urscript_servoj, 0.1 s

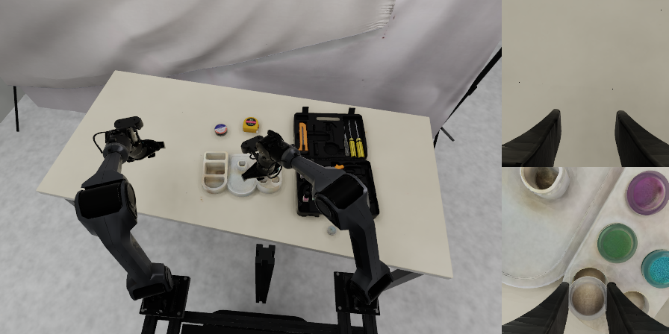R joints 41 122 -93 -1 58 9, 366 -14 72, 13 7 -99, 46 -89 0, 27. L joints 19 105 -72 -1 40 1, 415 386 136, 36 9 -93, 24 -97 0, 39. Camera -132 15 962, 51 1 -86, 0 -100 -2
servoj([0.7185, 2.1363, -1.6199, -0.0146, 1.0169, 0.1611]) # right
rq_move(187) # right
servoj([0.3390, 1.8250, -1.2613, -0.0130, 0.6911, 0.0249]) # left
rq_move(155) # left

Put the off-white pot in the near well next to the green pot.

servoj([0.7204, 2.1660, -1.6358, -0.0216, 1.0165, 0.1676]) # right
rq_move(202) # right
rq_move(153) # left
